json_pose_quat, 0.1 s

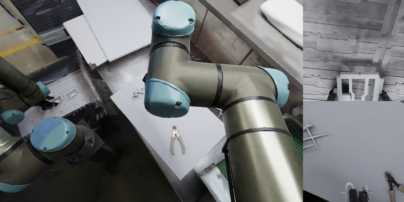R 339 147 237, 0 0 -100, 35 -94 0, 4. L 4 711 -205, 49 -7 -87, 13 99 0, 46. Camera 142 3 760, 28 27 -92, 70 -71 1
{"right": {"position": [0.339, 0.147, 0.237], "rotation": [0.001, -0.985, -0.175, 0.001], "gripper": 0.004}, "left": {"position": [0.004, 0.711, -0.205], "rotation": [0.258, 0.062, 0.964, -0.018], "gripper": 0.046}}

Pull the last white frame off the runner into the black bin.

{"right": {"gripper": 0.000}, "left": {"gripper": 0.012}}
